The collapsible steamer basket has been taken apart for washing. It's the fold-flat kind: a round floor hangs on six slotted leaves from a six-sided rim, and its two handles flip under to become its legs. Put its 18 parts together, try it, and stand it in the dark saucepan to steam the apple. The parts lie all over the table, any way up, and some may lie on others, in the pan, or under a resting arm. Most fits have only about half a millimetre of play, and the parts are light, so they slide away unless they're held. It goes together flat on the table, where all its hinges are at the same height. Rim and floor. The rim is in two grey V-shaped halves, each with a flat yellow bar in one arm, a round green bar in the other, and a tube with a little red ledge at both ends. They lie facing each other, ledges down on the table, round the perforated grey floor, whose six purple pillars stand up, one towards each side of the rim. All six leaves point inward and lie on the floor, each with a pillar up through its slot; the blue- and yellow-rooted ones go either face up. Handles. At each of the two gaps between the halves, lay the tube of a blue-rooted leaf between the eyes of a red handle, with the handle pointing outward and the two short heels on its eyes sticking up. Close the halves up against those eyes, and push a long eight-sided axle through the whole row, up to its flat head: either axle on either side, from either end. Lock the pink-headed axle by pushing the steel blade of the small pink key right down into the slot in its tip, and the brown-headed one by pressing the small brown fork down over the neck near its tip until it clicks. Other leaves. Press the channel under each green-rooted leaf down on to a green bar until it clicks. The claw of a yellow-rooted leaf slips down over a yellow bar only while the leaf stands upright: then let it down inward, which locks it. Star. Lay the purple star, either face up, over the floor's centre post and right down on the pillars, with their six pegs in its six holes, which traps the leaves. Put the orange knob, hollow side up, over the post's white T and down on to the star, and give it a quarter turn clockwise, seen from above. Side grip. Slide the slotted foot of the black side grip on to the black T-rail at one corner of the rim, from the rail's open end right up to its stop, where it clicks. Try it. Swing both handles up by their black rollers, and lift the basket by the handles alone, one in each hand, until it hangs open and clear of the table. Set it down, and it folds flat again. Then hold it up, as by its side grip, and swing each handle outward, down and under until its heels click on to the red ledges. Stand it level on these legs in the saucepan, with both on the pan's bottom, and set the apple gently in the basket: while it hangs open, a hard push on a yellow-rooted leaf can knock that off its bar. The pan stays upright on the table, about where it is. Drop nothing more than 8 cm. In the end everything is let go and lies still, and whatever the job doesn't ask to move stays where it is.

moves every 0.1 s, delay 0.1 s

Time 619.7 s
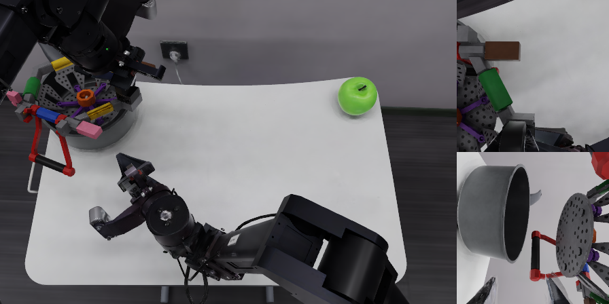C565 R455676325445519581484402512035 L464643348517596524594492466012

R513494468503523497500 L499503516503475504490
R516495470504521498500 L499503515503477504490
R516497474504518498500 L498502514503480504490
R514499479504514499500 L496502511503483504490
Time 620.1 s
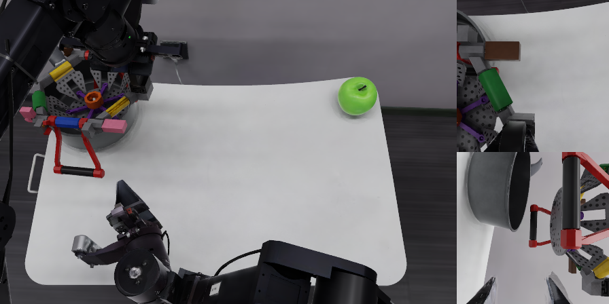C565 R459674312465516592483402510035 L467644353511595529599491491012

R511501486503511499500 L494502507502487505490
R507502494501507500500 L496503509503485505490
R504501499500504501500 L497503510504483504490
R502501500 L497504509504484504490
